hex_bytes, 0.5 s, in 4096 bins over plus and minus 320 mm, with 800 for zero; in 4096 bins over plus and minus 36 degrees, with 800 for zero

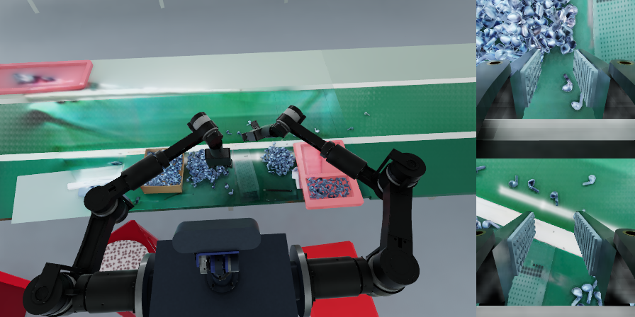R 39 1026 821, -27 77 58, 91 0 42, 37. L -88 1047 651, -1 96 28, 100 0 5, 32. Camera 1152, -1 83 56, 100 1 0

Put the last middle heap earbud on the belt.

8008008008008008008886F68588F782B7717DF992
